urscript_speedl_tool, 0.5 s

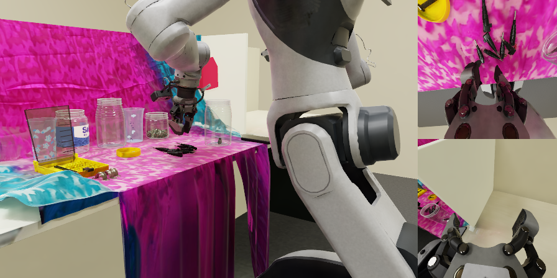R 237 -66 1646, -93 28 23, 25 3 97, 121. L -86 190 1148, -14 98 15, 69 -2 72, 27. Camera 274, 0 19 98, 100 0 0

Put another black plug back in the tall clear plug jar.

speedl(in_tool([0.000, 0.000, 0.000, 0.00, 0.00, 0.00]), a=5) # right
rq_move(0) # right
speedl(in_tool([-0.009, -0.026, 0.023, 0.04, -0.09, -0.13]), a=5) # left
rq_move(196) # left
